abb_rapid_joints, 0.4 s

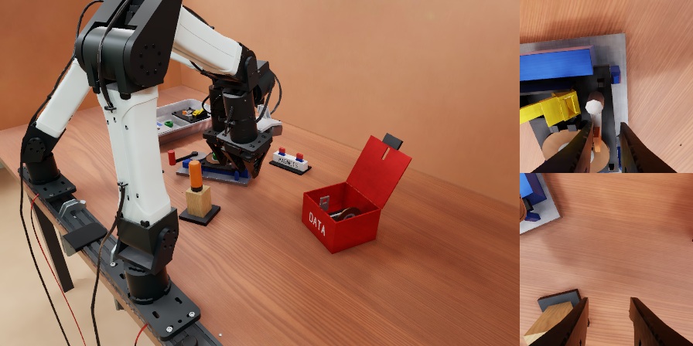R joints 17 92 64 -50 0 10, 308 -153 114, 19 6 -98, 12 -99 -4, 34. L joints -36 130 105 -64 0 34, 362 -6 63, 1 -1 -100, -93 -36 -1, 19. Camera -183 -695 521, 60 62 -50, 72 -70 0
T_ROB_R: MoveAbsJ [17.4,91.8,63.6,-49.9,-0.1,10.2], vmax, fine, tool0;
T_ROB_R: g_MoveTo 34.0;
T_ROB_L: MoveAbsJ [-36.2,130.1,105.3,-64.2,0.4,33.9], vmax, fine, tool0;
T_ROB_L: g_MoveTo 18.8;

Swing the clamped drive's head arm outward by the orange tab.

T_ROB_R: g_MoveTo 33.9;
T_ROB_L: MoveAbsJ [-36.6,128.9,103.1,-64.7,0.7,33.7], vmax, fine, tool0;
T_ROB_L: g_MoveTo 17.6;
